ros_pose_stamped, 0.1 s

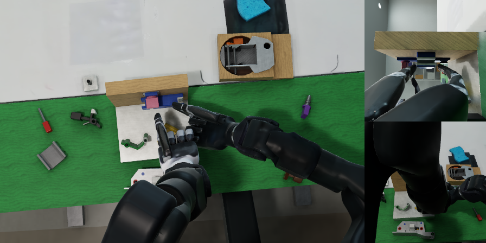R 487 24 99, 45 89 2, 1 1 -100, 37, tips 6 93 173, 8 149 188, -6 94 121, -25 98 124, -43 98 120. L 458 66 141, 95 32 -7, -9 3 -100, 19, tips 4 119 162, 5 163 167, 14 113 108, 34 116 106, 51 119 104. Camera 306 23 1218, 13 -1 -99, -5 -100 0
right_pose: {position: {x: 0.4870, y: 0.0235, z: 0.0990}, orientation: {x: -0.683, y: 0.161, z: -0.167, w: 0.693}}
right_gripper: {position: 0.0375}
right_thumb: {thumb_x: 0.0064, thumb_y: 0.0931, thumb_z: 0.1731}
right_index: {index_x: 0.0079, index_y: 0.1486, index_z: 0.1877}
right_middle: {middle_x: -0.0064, middle_y: 0.0943, middle_z: 0.1206}
right_ring: {ring_x: -0.0246, ring_y: 0.0977, ring_z: 0.1237}
right_little: {little_x: -0.0429, little_y: 0.0984, little_z: 0.1200}
left_pose: {position: {x: 0.4581, y: 0.0662, z: 0.1408}, orientation: {x: -0.582, y: 0.444, z: -0.383, w: 0.563}}
left_gripper: {position: 0.0192}
left_thumb: {thumb_x: 0.0044, thumb_y: 0.1191, thumb_z: 0.1619}
left_index: {index_x: 0.0052, index_y: 0.1631, index_z: 0.1675}
left_middle: {middle_x: 0.0139, middle_y: 0.1127, middle_z: 0.1083}
left_ring: {ring_x: 0.0345, ring_y: 0.1157, ring_z: 0.1062}
left_little: {little_x: 0.0512, little_y: 0.1194, little_z: 0.1043}

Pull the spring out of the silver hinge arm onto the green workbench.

right_pose: {position: {x: 0.4821, y: 0.0166, z: 0.0981}, orientation: {x: -0.684, y: 0.161, z: -0.169, w: 0.691}}
right_gripper: {position: 0.0446}
right_thumb: {thumb_x: 0.0066, thumb_y: 0.0940, thumb_z: 0.1728}
right_index: {index_x: 0.0079, index_y: 0.1485, index_z: 0.1877}
right_little: {little_x: -0.0429, little_y: 0.0984, little_z: 0.1199}
left_gripper: {position: 0.0257}
left_thumb: {thumb_x: 0.0044, thumb_y: 0.1192, thumb_z: 0.1619}
left_index: {index_x: 0.0052, index_y: 0.1627, index_z: 0.1674}
